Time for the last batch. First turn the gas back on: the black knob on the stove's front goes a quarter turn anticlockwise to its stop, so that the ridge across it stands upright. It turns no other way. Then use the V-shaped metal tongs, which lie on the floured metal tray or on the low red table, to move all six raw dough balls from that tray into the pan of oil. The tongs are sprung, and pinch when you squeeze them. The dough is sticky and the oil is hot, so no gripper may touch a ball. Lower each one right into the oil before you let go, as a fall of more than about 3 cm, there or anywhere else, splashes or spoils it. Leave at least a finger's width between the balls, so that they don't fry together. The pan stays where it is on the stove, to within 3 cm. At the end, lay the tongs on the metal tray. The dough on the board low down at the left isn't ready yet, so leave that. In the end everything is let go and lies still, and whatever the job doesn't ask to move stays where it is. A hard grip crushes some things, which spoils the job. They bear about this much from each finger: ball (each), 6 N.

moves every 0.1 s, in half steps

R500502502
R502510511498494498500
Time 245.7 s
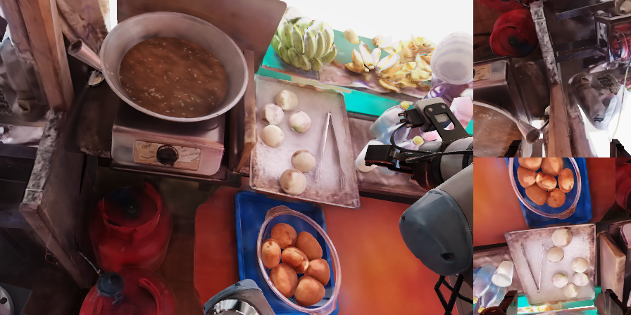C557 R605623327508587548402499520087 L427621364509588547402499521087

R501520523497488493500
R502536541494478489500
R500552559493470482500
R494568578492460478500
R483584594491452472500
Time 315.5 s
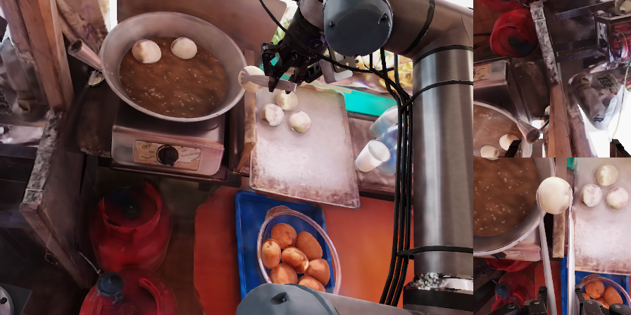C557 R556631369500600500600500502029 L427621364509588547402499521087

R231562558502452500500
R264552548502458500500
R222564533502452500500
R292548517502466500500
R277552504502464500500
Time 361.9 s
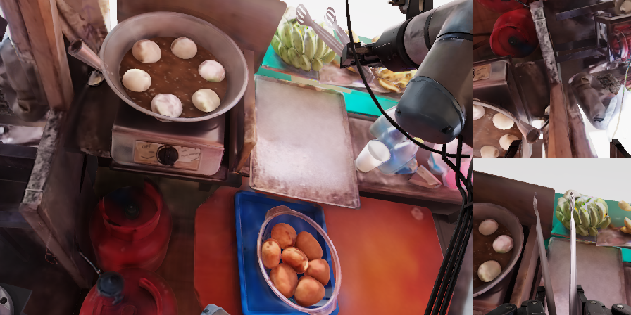C557 R589612376494584553599499513033 L427621364509588547402499521087

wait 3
R502504502
R510516512
R521536527502500500500
R536560544504502501500
R551588559506502501500
R565614570507504504500
R576638579509504504500
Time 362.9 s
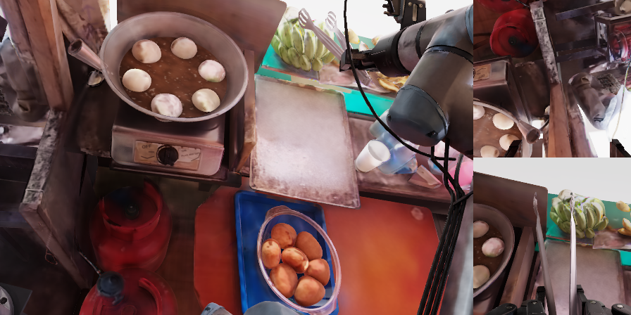C557 R595621383494583556599499512033 L427621364509588547402499521087

R584662580511506504500
R588682577513506505500
R588698567513508505500
R587710556515508505500
R581718541515508505500
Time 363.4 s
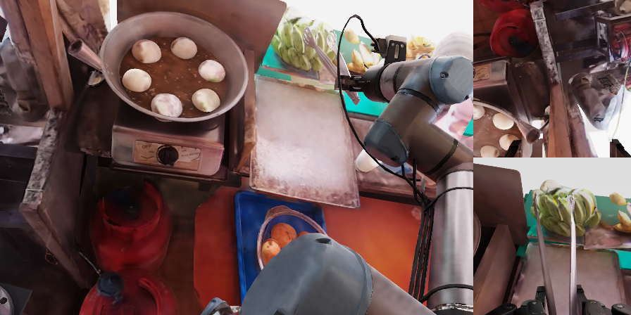C557 R608648394494579561600500509033 L427621364509588547402499521087

R573722523515508505500
R562720506516508503500
R549714488516506503500
R538704473516506503500
R524690460516506503500
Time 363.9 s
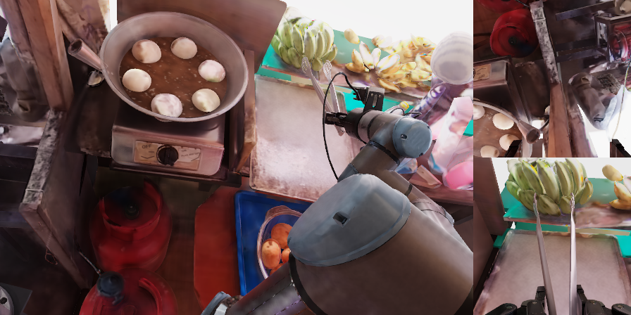C557 R617680396495573568600501505033 L427621364509588547402499521087

R512672449516506503500
R501654443516506503500
R494634440514506503500
R488614438512506502500
R483594442510504502500
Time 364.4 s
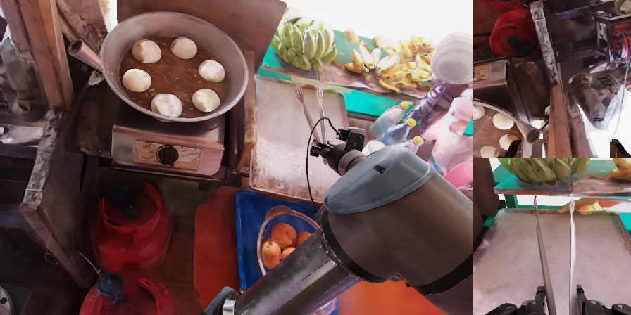C557 R618703388497568574600502502033 L427621364509588547402499521087

R482574447508504502500
R482556456508502502500
R486540469
R490526480
R495516487
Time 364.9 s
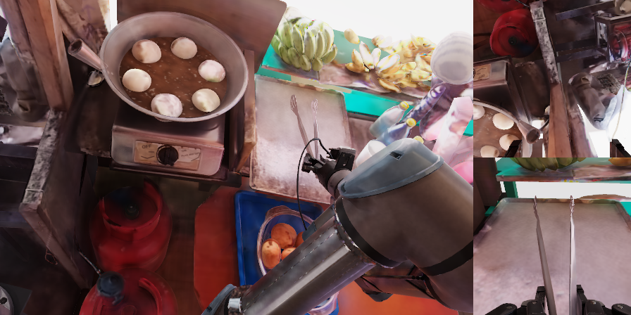C557 R616711382497565576600503501033 L427621364509588547402499521087

R497510493
R499506496
R498504498
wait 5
R500504500
R500508500
